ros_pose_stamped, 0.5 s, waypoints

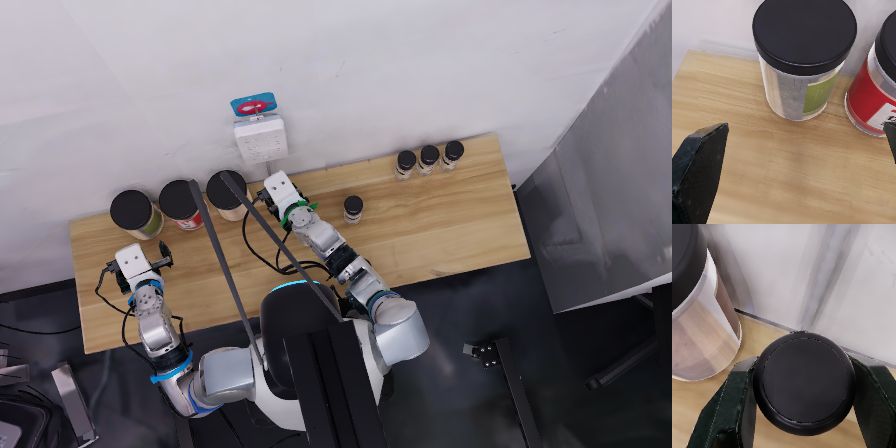R 371 20 93, 72 30 -63, 39 -92 0, 40. L 281 308 154, 81 16 -57, 19 -98 0, 79. Camera -51 -25 1507, 22 -5 -97, -21 -98 0
right_pose: {position: {x: 0.3715, y: 0.0202, z: 0.0927}, orientation: {x: -0.885, y: -0.179, z: -0.422, w: 0.083}}
right_gripper: {position: 0.0405}
left_pose: {position: {x: 0.2806, y: 0.3081, z: 0.1543}, orientation: {x: -0.881, y: -0.085, z: -0.462, w: 0.044}}
left_gripper: {position: 0.0791}

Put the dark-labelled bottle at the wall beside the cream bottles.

right_pose: {position: {x: 0.3736, y: 0.0207, z: 0.1174}, orientation: {x: -0.883, y: -0.179, z: -0.427, w: 0.084}}
right_gripper: {position: 0.0000}
left_pose: {position: {x: 0.2807, y: 0.3080, z: 0.1544}, orientation: {x: -0.882, y: -0.085, z: -0.462, w: 0.044}}
left_gripper: {position: 0.0798}
